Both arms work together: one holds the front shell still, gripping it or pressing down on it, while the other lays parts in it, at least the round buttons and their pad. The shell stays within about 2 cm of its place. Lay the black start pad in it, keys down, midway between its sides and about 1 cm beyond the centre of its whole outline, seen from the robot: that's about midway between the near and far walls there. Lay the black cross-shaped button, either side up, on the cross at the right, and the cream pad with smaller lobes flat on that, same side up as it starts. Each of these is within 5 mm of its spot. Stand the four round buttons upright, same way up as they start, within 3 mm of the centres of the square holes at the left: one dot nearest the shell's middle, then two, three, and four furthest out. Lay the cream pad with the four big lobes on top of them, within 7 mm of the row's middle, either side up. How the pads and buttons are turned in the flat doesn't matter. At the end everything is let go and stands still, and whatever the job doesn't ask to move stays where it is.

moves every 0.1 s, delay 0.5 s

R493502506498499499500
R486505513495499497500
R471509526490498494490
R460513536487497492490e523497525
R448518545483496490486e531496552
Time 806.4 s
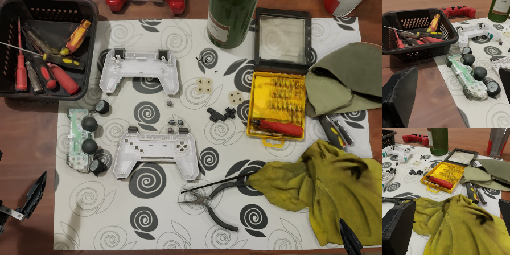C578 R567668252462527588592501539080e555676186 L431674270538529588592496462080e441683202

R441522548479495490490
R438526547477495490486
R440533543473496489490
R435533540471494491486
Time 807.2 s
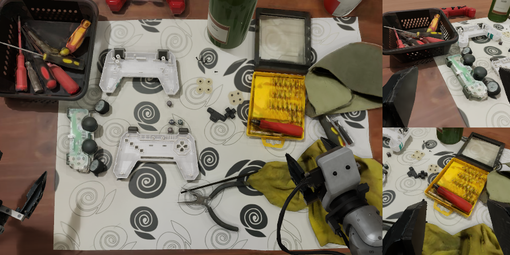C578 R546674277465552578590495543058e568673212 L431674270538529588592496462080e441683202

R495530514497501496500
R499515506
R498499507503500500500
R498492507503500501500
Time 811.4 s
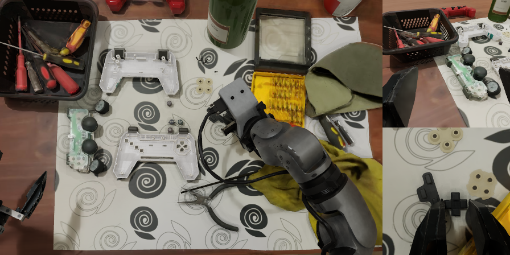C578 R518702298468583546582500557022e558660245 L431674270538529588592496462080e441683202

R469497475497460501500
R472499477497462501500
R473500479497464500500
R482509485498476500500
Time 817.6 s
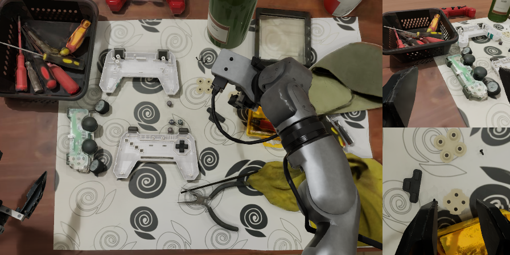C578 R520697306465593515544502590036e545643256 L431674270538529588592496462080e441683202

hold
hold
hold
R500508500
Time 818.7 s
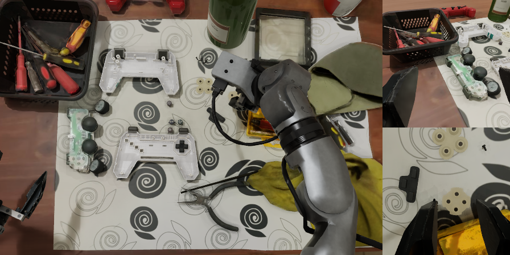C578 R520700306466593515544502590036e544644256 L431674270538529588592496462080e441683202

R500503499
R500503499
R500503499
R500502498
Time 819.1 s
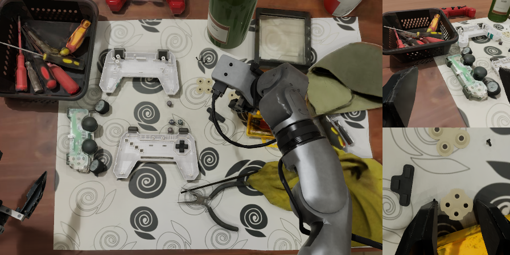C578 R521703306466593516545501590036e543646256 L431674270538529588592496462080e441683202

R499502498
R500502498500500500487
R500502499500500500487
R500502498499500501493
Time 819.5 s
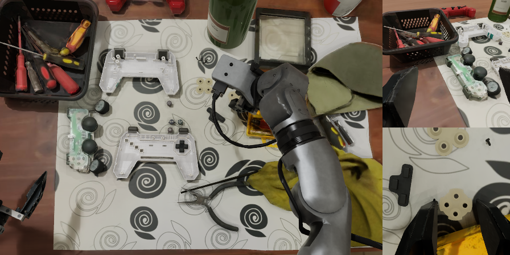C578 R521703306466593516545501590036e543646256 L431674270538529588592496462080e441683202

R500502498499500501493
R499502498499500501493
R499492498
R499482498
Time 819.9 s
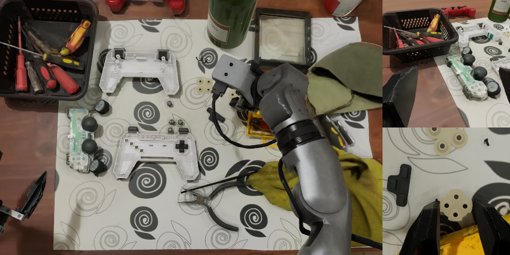C578 R521703307467593517544500590032e543646256 L431674270538529588592496462080e441683202

R483475484498492500490
R467470473499485501490
R453475459498478502490
R447481452497475502490
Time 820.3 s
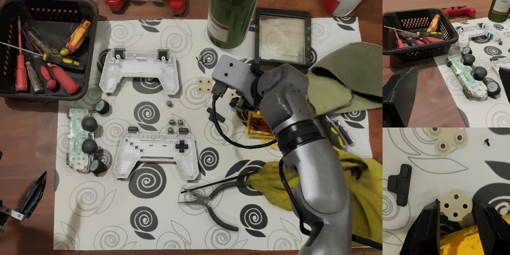C578 R521703307467593516544500590032e544646256 L431674270538529588592496462080e441683202

R447484452497475503490
R450486454497476502490
R465500469498484502490
R482511485500492502490e492513500
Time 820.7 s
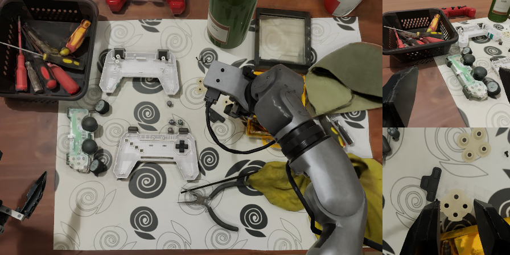C578 R517698302466593511538503592031e547643256 L431674270538529588592496462080e441683202

R493509497501498502490
R495500503503499502490
R495493505503499502490
R496493504502499502490
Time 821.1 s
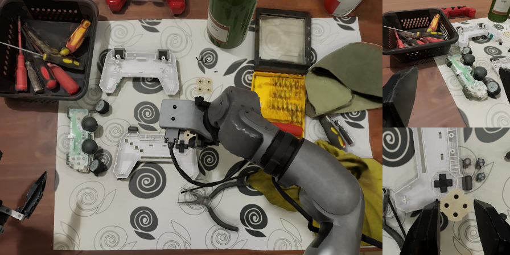C578 R498694283464593494506509599031e545641257 L431674270538529588592496462080e441683202

R496493503
R496493504502500502490
R496494503
R498496502
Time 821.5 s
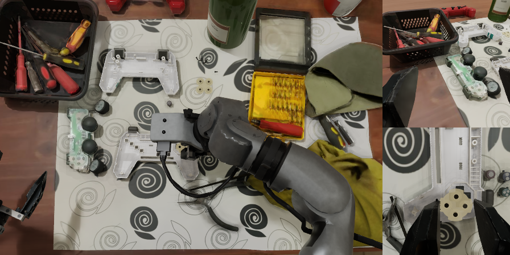C578 R496698280464593491503511599031e544644256 L431674270538529588592496462080e441683202

R499498501
hold
hold
hold
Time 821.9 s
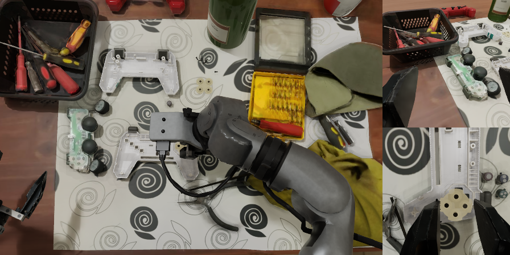C578 R495697280463593491502511599031e543644257 L431674270538529588592496462080e441683202

hold
R500505501
R500510501
R500513502
R501514501
R501509500
R501506499
R501504498
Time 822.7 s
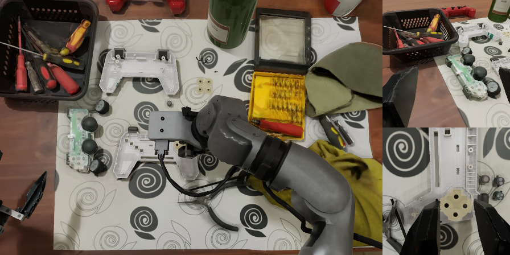C578 R494696281463592492502510600031e543644257 L431674270538529588592496462080e441683202

R501504498
R501504498
R501504498
R501503499
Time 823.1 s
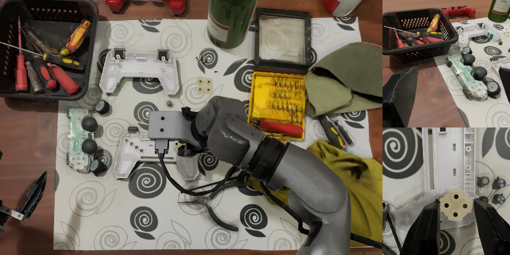C578 R494699282462592492502509600031e543646256 L431674270538529588592496462080e441683202

R501502499
hold
hold
hold
R500500500500499500514
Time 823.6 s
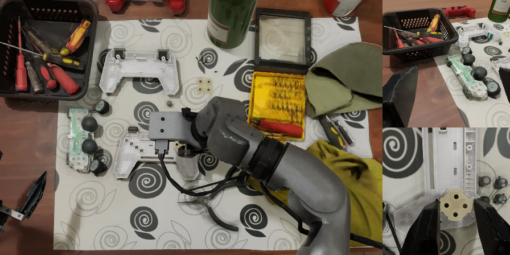C578 R494700282462592492502509600031e543646256 L431674270538529588592496462080e441683202

R500500500500500500508
hold
hold
hold
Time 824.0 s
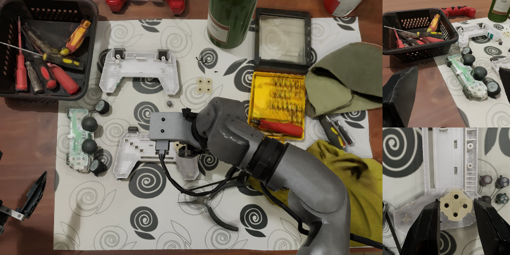C578 R494700281463592492503510599031e543646256 L431674270538529588592496462080e441683202

hold
hold
R500492500
R500485501
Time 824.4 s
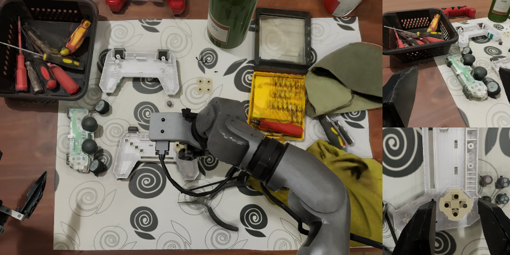C578 R494700281463592492502509600040e543646256 L431674270538529588592496462080e441683202

R508481508503510504500
R516481515505519507500
R524485521507529510500
R525487524507533511500
R526489526508534512500
R526489527509533512500
R517499520507522508500
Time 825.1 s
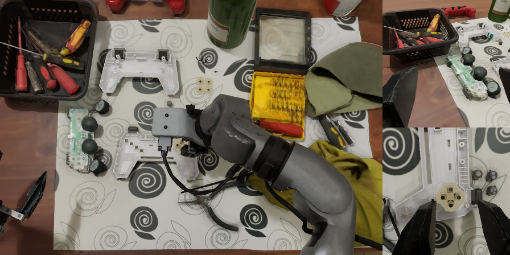C578 R497697284461592497510507599039e545645256 L431674270538529588592496462080e441683202

R509509512504512505500
R502508506503504502500
R499504503
R499499503
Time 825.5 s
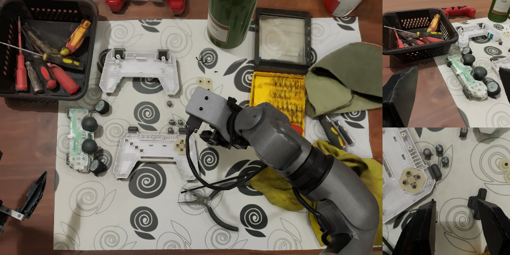C578 R508695291455587522548502588039e555651251 L431674270538529588592496462080e441683202

R498499501
R499499501
hold
R499499501
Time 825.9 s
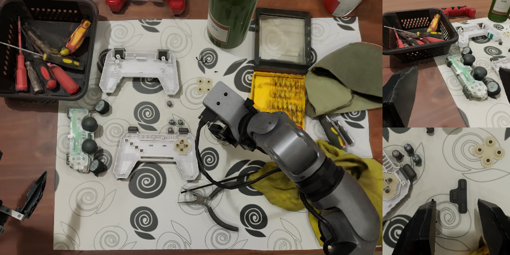C578 R511697295455583533561502579039e557656247 L431674270538529588592496462080e441683202

hold
hold
hold
R499508500
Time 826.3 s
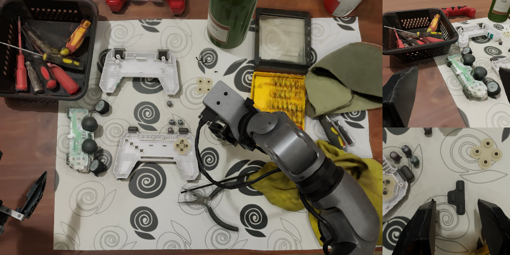C578 R511697295455583534561501579039e557656247 L431674270538529588592496462080e441683202

R499516500
R500519501500501500500
R501518501
R501510501
R501505500
R501503499
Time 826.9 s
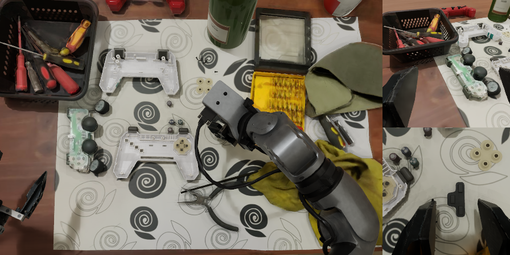C578 R511698295455582534561501579039e557657247 L431674270538529588592496462080e441683202

R501503499
R501502499
R501502498
R501502498
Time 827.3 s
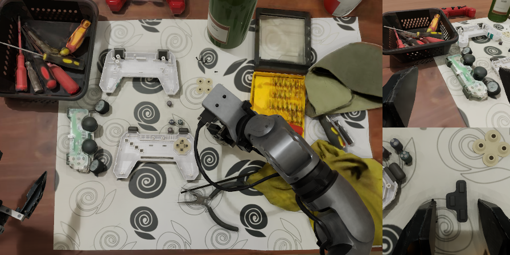C578 R511703296454582535562501579039e557659246 L431674270538529588592496462080e441683202

R501502498
R501502498
R501502498499500499475
R501502499499500499475
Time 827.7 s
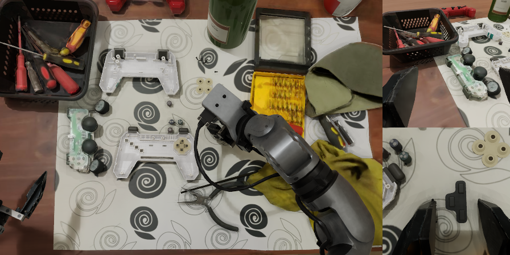C578 R511703296454582535562500579039e557659246 L431674270538529588592496462080e441683202

R500502498499500500487
R500502498499500500495
R500502499499500500495
R500502499499500500495
R500492499499500500505 L507495503501503497500
R500483499 L514489507502506494500
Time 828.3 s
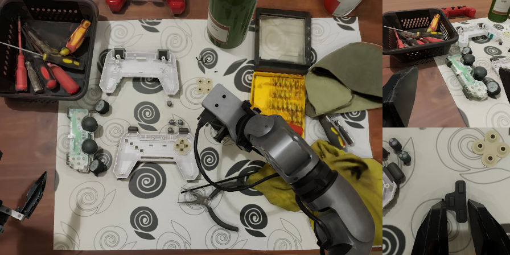C578 R511703296455582535561500579020e557659246 L431674270538529588592496462080e441683202

R497465499501499509500 L529478514504513488492
R492447504506498518500 L540471518505519484492
R486436504509496529500 L549465521506524479489e491495534
R483434503511494535500 L553463522506527476492e496494540
R483432504512494539500 L556462522506528474490
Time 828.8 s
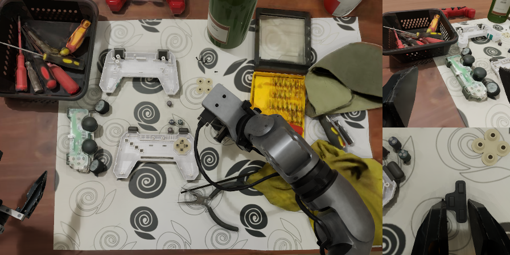C578 R511703296455582535561500579020e557659246 L431674271538528588592495462080e441683202

R483429505513494539500 L555462522506528475493
R485429504513495539500 L555463522506528475490
R488430504513495539500e494516494 L554463523506529475493
R490431503513495539500e488518497 L555462523507529476490
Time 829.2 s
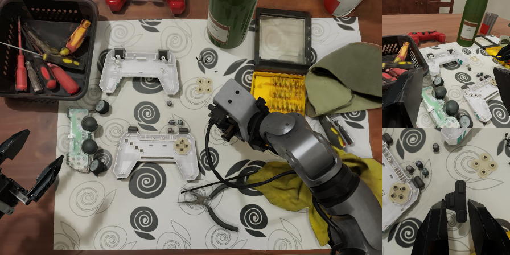C578 R510690295440572535559511580020e562657244 L445662278562511578578482441067e439681214

R493432504513496539500 L555461523508529476493
R497433504513497537500 L553463521507527479491
R496433502511496538500 L549465519507525481493
R497438501510497535500 L539472514506519486494
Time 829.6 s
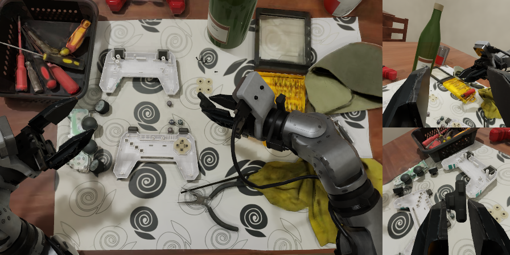C578 R505670295413535536546526585020e564660239 L464647286582481554547468418054e444679231

R497441500510497532500 L530480511505514490500
R499453499509498524500 L518488505503507495500
R500463499507499518500 L512492501503504499500
R502477499505500510500 L508493497503503501500e496497501
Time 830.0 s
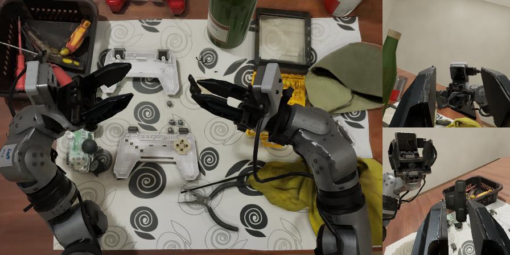C578 R501650295406488532527532591020e558667239 L482634294584452524508467406042e455674245

R502485498504500506500 L507493497503502501500e495497501
R502490498503500503500 L506491495503503500500
R501490498503500502500 L507493496502503500500
R500491498503500502500 L504494497
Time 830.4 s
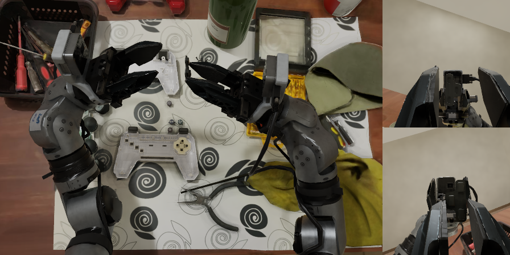C578 R499634296415455527513531594020e551669242 L490629299580441512492470405038e460669251

R500491498503500502500 L503496498
R501493498 L501497499
R500496498
R500497498
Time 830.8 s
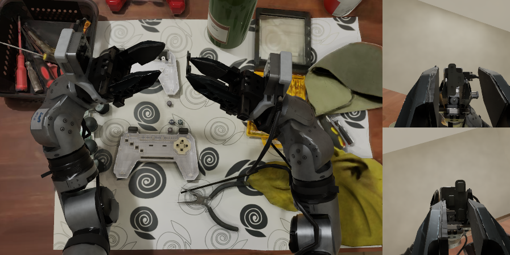C578 R499631296417450526512530595020e549669242 L490629299580441511491470405038e459669251

R500498499
hold
hold
hold
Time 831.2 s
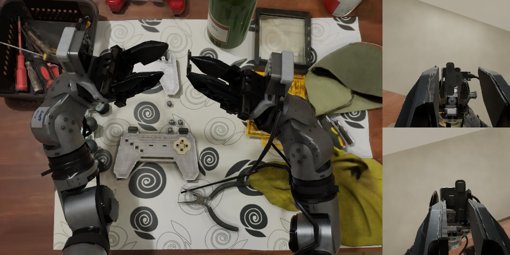C578 R499630296418449525511529595020e549669243 L491627298581442509490471405038e459668251

hold
L509501498500500497500
L518501497500500494500
L519500496501500494500
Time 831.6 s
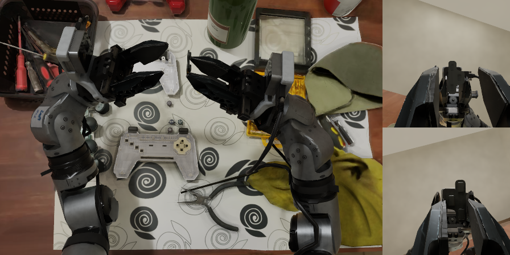C578 R499629296418448525511528595020e549669243 L491627298581442509490471405038e460668251

L515500498
L509501499
L505502499
L502503500
L502503500
L501503500
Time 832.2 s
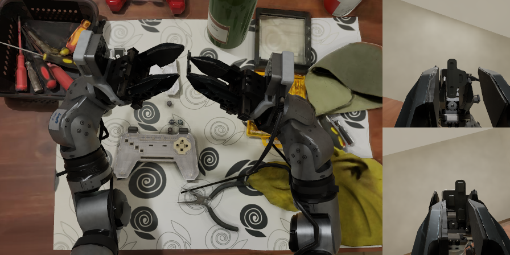C578 R499629296418448524511528595020e549669243 L496627297578437508487472405038e464670250

L502503500
L501502500499500501476
L501501500499500501476
L500501500499500501487
L500501500500500500495
L500501500500500500495
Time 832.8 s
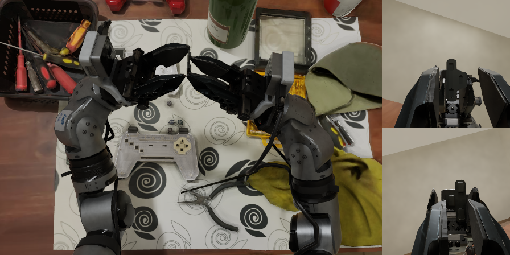C578 R499629296418448525511528595020e549669243 L498627297577437508488473405038e465670250

L500501500500500500495
L500501500500500500505
hold
hold
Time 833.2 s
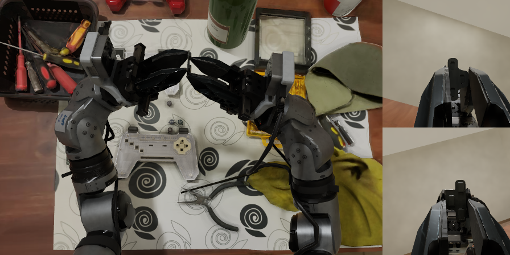C578 R499629296418448524511528595020e549669243 L499627297577437509488472405019e466670250

hold
R499500500500500500515
R500500500500500500515
R499500500500500500509
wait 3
R508501498 L491499500
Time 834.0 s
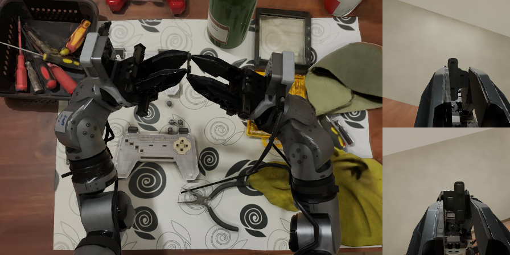C578 R499629296418448525511528595029e549669243 L498627297577437509488472405019e465670250

R517502497 L482500501
R518517492497503493500 L480513497501502509500
R514529488494507486500 L482525493503503518500
R503542484491510478492 L489539490504504528500
R495546482490512473492 L495546488504505533500
R490550481489513471490 L496548487505504535500
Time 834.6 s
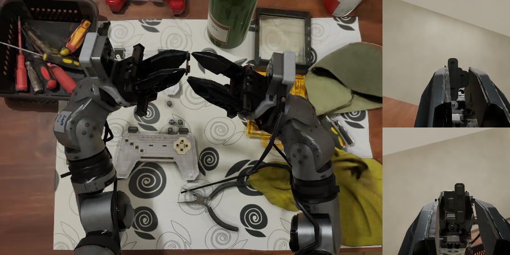C578 R499629296418448525511528595033e549669243 L498628297578438509489472405019e465670250

R488553482489514469493 L496547487505504536500e467491491
R500500500500500500500 L500500500500500500500
R500500500500500500500 L500500500500500500500
R505501505
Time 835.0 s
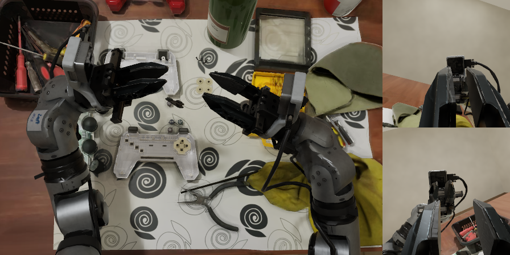C578 R505641292413468538527533590029e557672234 L491637294590458504491473404014e454669250

R502509498498503496500 L492504501502498506500
R501504499 L497500500
R502504500 L496498501e504502501
R502503500 L495497501e504502501
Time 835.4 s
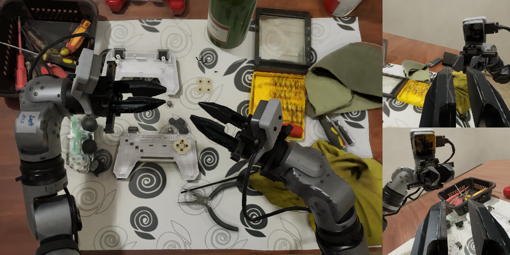C578 R501652288412490547542533585020e561673229 L492648292599484499494474404014e446666248

R502503500 L494496502
R501503500 L496496501
L499497500
L499498500
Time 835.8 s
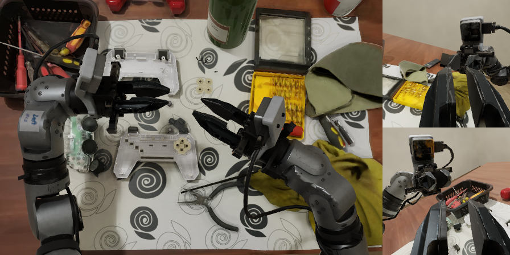C578 R502652289413491549544533584020e561673229 L492649291599486498494473404014e447667248

hold
hold
hold
hold
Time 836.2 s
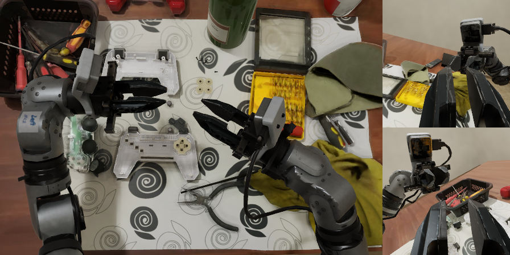C578 R502653289413492549544534583020e561673228 L491649292599486499496474404014e447667248

R499505500499500495486 L501494502499499495514
R498511501498500491486 L501487504499499491500
R494522502496500482500 L500474507498497483505
R492530502494499477505 L499465510498496477500
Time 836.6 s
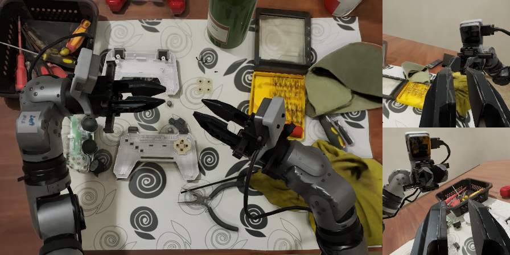C578 R502653289413492549544534583020e561673228 L490648292599485500496475403014e447667248

R491538503492499471510 L499460511497496474507e511501503
R491543503490500468508 L498458511497495473508e512501504
R492546504489501466509 L498467508498497478508
R494548503488501465506 L498474505499497484500
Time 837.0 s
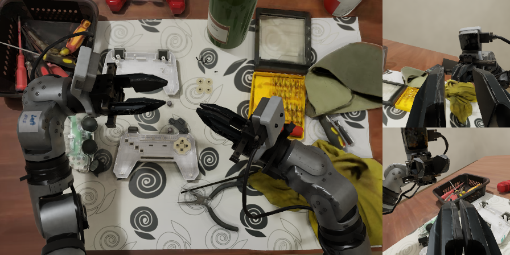C578 R502655289413499549547532583004e562671230 L491645293598479501495474403027e449667249

R494548502488500466509 L498486503500498492500
R495549501488500466507 L500494501500500496500
R497548502489500467509 L501498500
R499547503490501469506
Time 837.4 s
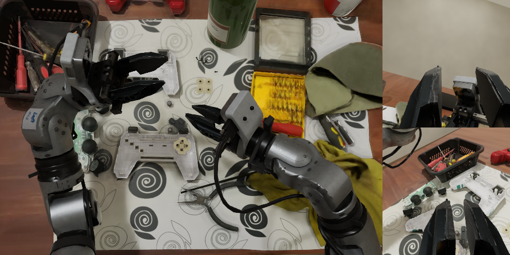C578 R498667290418533547555521581013e562666237 L491632297587451508492472404034e453668250

R503539504494502478500
R505532503497502488500 L502499499
R505517504500502495500 L502500499
R500506503
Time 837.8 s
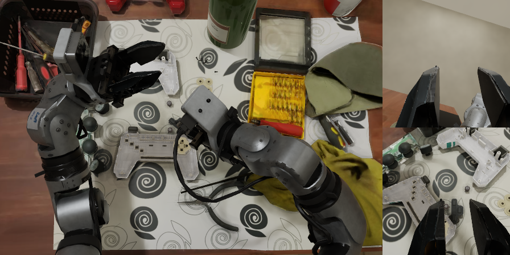C578 R495682291438567539559508580025e554660247 L491628298581442510492472404037e456668250

R499500502e501496502
R499499502e502495502
R498498501
R497497502
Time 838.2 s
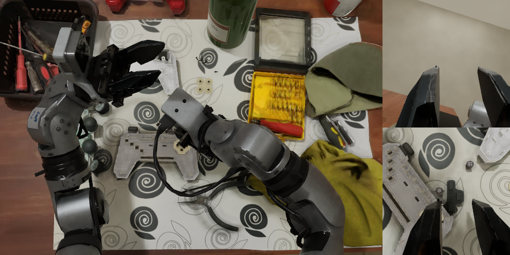C578 R495695291456583534561500579028e546658251 L490627298581442510491472404037e456668251

R499498501
R499498501
hold
hold
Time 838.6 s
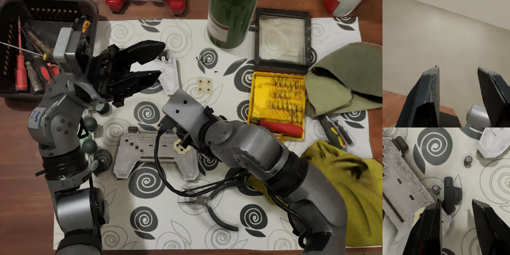C578 R496696291457584534561499579028e547658251 L491627298581442509491472404037e456668251

hold
hold
R500507500
R499514500500501501500
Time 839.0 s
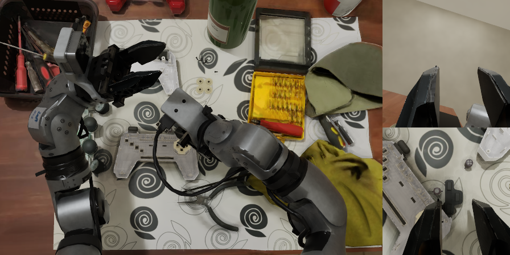C578 R495696292456583534561500579028e547657252 L491627298581442509491472404037e456668251

R499516501
R499515500500502501500
R498509500
R499505500
